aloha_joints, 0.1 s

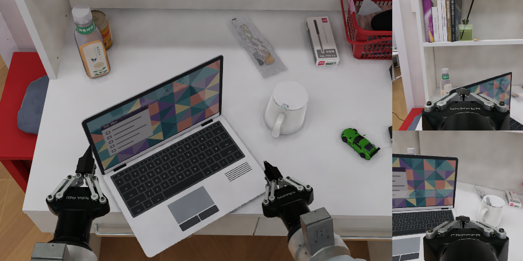R joints -90 71 14 126 8 -32 8, 457 -132 139, 90 20 -39, 25 -96 9, 0. L joints 101 -72 -23 -139 -12 23 -16, 442 174 261, 98 -9 -15, -10 -99 -2, 0. Camera 55 26 960, 51 -3 -86, -6 -100 0
[1.763, -1.263, -0.396, -2.428, -0.206, 0.397, -0.274, 0.00, -1.565, 1.231, 0.249, 2.201, 0.136, -0.554, 0.139, 0.00]

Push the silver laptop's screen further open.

[1.707, -1.247, -0.319, -2.397, -0.213, 0.427, -0.344, 0.00, -1.508, 1.233, 0.225, 2.136, 0.155, -0.601, 0.100, 0.00]
